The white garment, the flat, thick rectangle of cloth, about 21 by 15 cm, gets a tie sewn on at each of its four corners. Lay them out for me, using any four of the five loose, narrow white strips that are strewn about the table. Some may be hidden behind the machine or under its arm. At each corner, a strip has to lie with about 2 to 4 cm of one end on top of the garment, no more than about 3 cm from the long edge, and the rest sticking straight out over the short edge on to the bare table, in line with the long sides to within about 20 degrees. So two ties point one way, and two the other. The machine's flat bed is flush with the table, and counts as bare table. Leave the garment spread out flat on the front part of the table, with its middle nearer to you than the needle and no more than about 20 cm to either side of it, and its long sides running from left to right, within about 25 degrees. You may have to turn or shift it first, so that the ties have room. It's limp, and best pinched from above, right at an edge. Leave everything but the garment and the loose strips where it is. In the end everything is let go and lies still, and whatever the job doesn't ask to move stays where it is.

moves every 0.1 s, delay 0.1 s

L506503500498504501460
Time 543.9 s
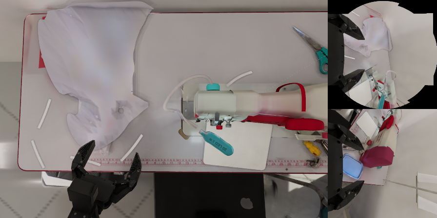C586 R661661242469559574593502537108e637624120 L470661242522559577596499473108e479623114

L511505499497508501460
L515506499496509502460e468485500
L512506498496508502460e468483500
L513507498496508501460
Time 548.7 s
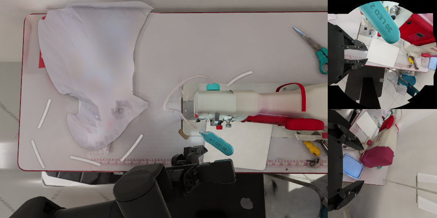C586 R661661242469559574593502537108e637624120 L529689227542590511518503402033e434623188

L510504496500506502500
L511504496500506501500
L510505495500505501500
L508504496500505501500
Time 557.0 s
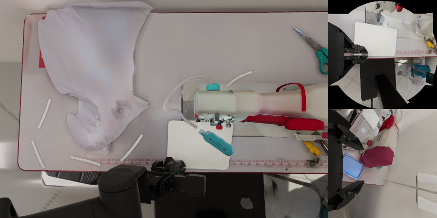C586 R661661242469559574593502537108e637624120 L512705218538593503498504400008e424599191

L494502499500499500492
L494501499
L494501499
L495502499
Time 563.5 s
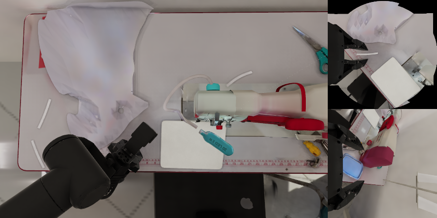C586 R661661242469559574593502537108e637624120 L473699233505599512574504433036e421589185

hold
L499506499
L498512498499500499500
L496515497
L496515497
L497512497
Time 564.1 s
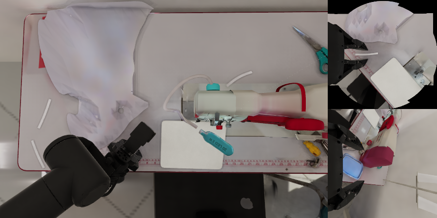C586 R661661242469559574593502537108e637624120 L472703233506599512575503433036e421590186

L499512497
L500513499
L500510498
L500504498499500500464
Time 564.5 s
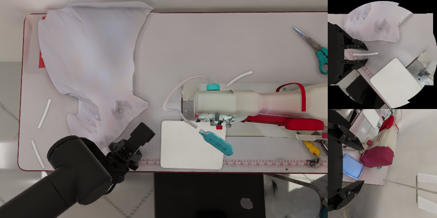C586 R661661242469559574593502537108e637624120 L471708232506599511575503433036e422592187

L500501499499500500464
L500500500499500500474
L500500501500500500492
L500500501500500500492
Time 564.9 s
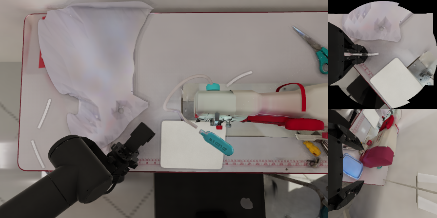C586 R661661242469559574593502537108e637624120 L471709232506599510575502434009e422592187

L500500500500500500492
L500494500
L499488500
L499484501
L500490501
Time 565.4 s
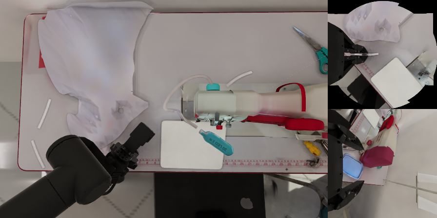C586 R661661242469559574593502537108e637624120 L471706232506599510575502434009e422591187

L500491502
L500488500
L500484501
L500484501
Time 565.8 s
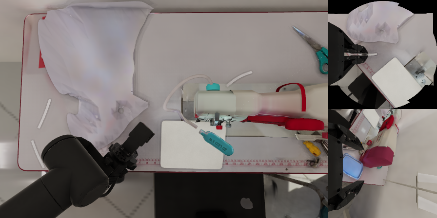C586 R661661242469559574593502537108e637624120 L471701232506599510575502434009e421589185

L499484502
L499490501
L500496501
hold
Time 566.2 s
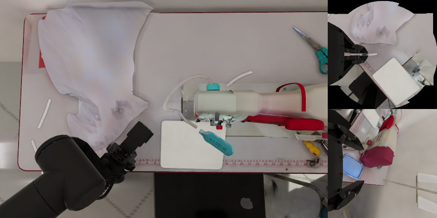C586 R661661242469559574593502537108e637624120 L471697232506599510575502434009e421587184

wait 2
L505498500501503501492
L511496500502505502492
L516495500503506502492
L515495499503506502492
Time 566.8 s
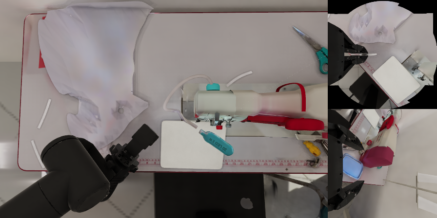C586 R661661242469559574593502537108e637624120 L474696232504599512572505431009e421588185

L515496499502506501492
L515497499502506501492
L515497500503505501492
L516497498502505501492
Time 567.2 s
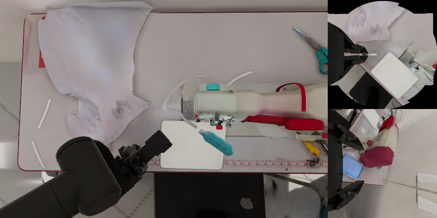C586 R661661242469559574593502537108e637624120 L479694232503599516566510425009e422590188

L515498497502506501492
L515499498502506501492
L515500498502505501492
L516500497502505501492
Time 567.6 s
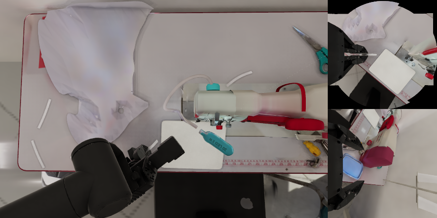C586 R661661242469559574593502537108e637624120 L485693232503598520560514421009e423592192

L516500496502506501492
L515500496501506500492
L515501497501505500492
L515501498502505501492
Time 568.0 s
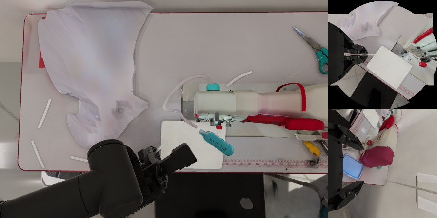C586 R661661242469559574593502537108e637624120 L491692231503597523554518417009e425595196

L516501496502505500492
L516501496502505500492
L515501498502505500492
L516501497502505500492
